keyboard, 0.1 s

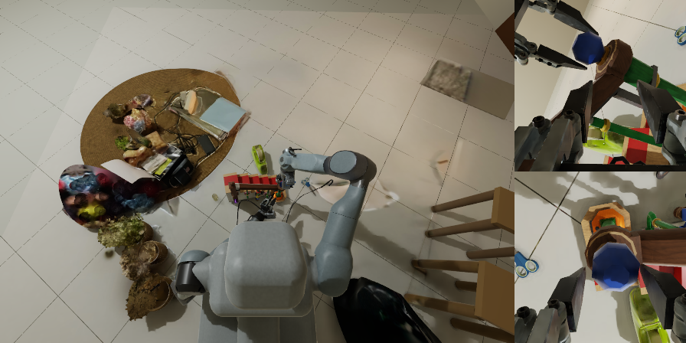R 175 1181 446, 0 100 0, -100 0 -7, 49. L 124 1202 370, 57 18 80, 32 85 -41, 38. Camera 1453, 2 91 41, 100 -2 0

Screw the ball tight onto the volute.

R> a1 q11 j1
